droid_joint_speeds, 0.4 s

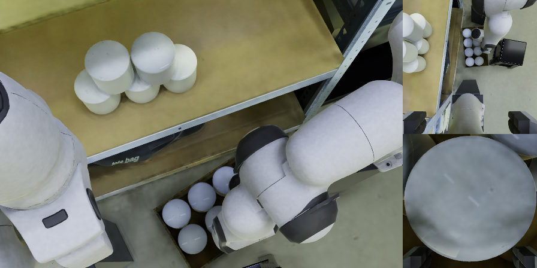R joints 21 99 5 -91 99 171 3, -45 -125 87, -20 -19 -96, 67 -74 1, 78. L joints -2 -75 -3 -158 -1 83 43, 8 211 905, 2 1 -100, -99 -13 -2, 78. Camera -130 93 1409, 28 -10 -95, -34 -94 0

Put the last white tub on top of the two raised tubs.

[0.01, -0.01, -0.05, 0.00, -0.11, -0.05, 0.10, 0.01, 0.00, 0.00, 0.00, 0.00, 0.00, 0.00, 0.00, 0.00]
